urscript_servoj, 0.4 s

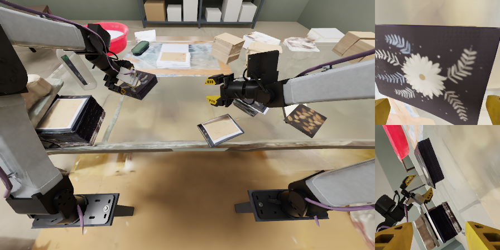R joints 17 90 43 17 -34 88, 365 -96 150, 51 75 -42, -46 -18 -87, 48. L joints -2 122 96 -39 9 110, 506 269 90, 42 -18 -89, -81 37 -45, 90. Camera -18 -3 461, 58 -2 -81, -2 -100 1
servoj([0.3005, 1.5756, 0.7527, 0.2884, -0.6011, 1.5332]) # right
rq_move(126) # right
servoj([-0.0345, 2.1239, 1.6715, -0.6793, 0.1653, 1.9230]) # left
rq_move(13) # left

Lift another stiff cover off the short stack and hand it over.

rq_move(124) # right
servoj([-0.0333, 2.1140, 1.6860, -0.7366, 0.1675, 1.9326]) # left
rq_move(11) # left
